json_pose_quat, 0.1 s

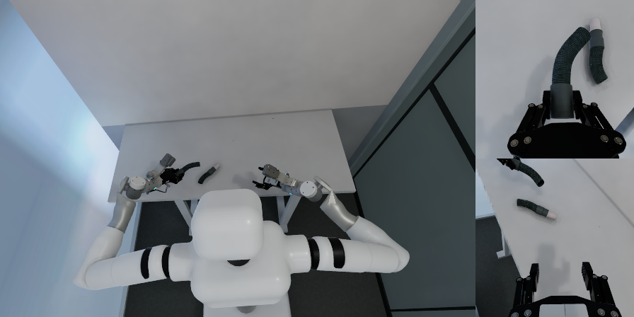R 373 -97 181, 54 68 -49, 84 -45 30, 57. L 453 264 89, 57 -52 -63, -69 -72 -3, 28. Camera -140 11 1200, 51 -2 -86, -5 -100 -1
{"right": {"position": [0.373, -0.097, 0.181], "rotation": [0.135, -0.700, -0.506, -0.486], "gripper": 0.057}, "left": {"position": [0.453, 0.264, 0.089], "rotation": [0.147, 0.837, -0.341, 0.401], "gripper": 0.028}}

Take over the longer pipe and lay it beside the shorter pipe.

{"right": {"position": [0.373, -0.097, 0.180], "rotation": [0.135, -0.700, -0.505, -0.486], "gripper": 0.058}, "left": {"position": [0.455, 0.287, 0.050], "rotation": [0.144, 0.851, -0.314, 0.395], "gripper": 0.000}}
